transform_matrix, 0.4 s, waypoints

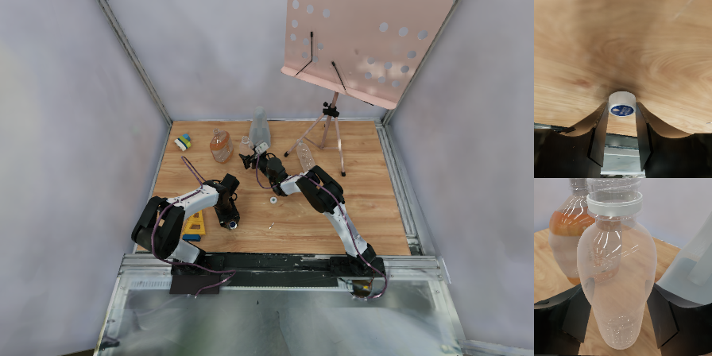R 476 133 107, 73 68 13, 68 -73 1, 58. L 167 186 18, 0 -3 -100, 41 -91 3, 29. Camera -146 8 964, 49 3 -87, 1 -100 -3
right matrix: -0.101 0.681 0.725 0.476 -0.078 -0.732 0.676 0.133 0.992 0.011 0.127 0.107; gripper: 0.058
left matrix: 0.910 0.414 0.000 0.167 0.413 -0.910 -0.030 0.186 -0.012 0.028 -1.000 0.018; gripper: 0.029

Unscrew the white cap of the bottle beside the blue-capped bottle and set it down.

right matrix: -0.098 0.678 0.728 0.477 -0.075 -0.735 0.674 0.131 0.992 0.011 0.123 0.103; gripper: 0.017
left matrix: 0.905 0.425 -0.015 0.164 0.425 -0.905 0.011 0.189 -0.009 -0.017 -1.000 0.014; gripper: 0.000
